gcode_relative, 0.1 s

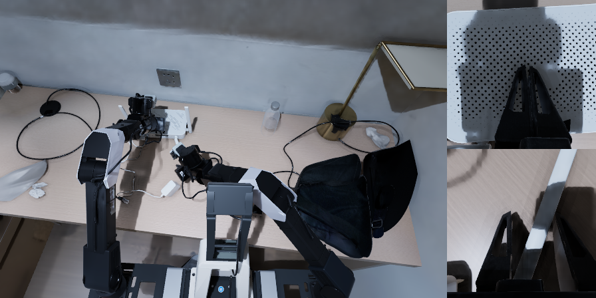R 391 156 21, 54 51 -67, 69 -73 1, 36. L 560 272 50, 66 -7 -75, -10 -99 0, 0. Camera -40 11 926, 48 -1 -88, 2 -100 2

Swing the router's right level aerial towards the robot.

T1 G91 G1 X0.1 Y-0.2 Z1.7 A0.0 B0.0 C0.0 S35.5
T2 G91 G1 X-0.4 Y0.0 Z1.1
